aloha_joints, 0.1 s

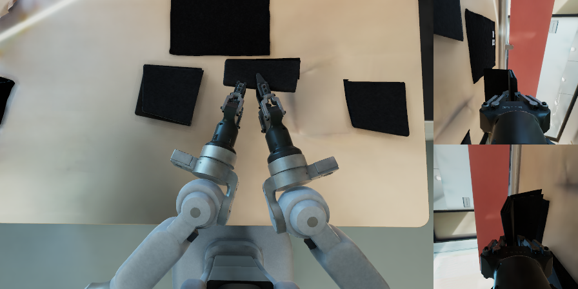R joints -70 69 -7 118 100 26 26, 521 -39 219, 94 25 -22, -22 -3 -98, 28. L joints 71 -73 5 -114 -103 -26 -22, 530 -6 211, 94 -29 -20, 22 4 97, 13. Camera 305 35 826, 12 3 -99, 1 -100 -3
[1.236, -1.270, 0.086, -1.993, -1.793, -0.456, -0.383, 0.13, -1.214, 1.206, -0.116, 2.065, 1.741, 0.446, 0.461, 0.28]

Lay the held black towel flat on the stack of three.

[1.236, -1.270, 0.087, -1.993, -1.793, -0.456, -0.383, 0.00, -1.233, 1.206, -0.108, 2.080, 1.727, 0.442, 0.465, 0.28]
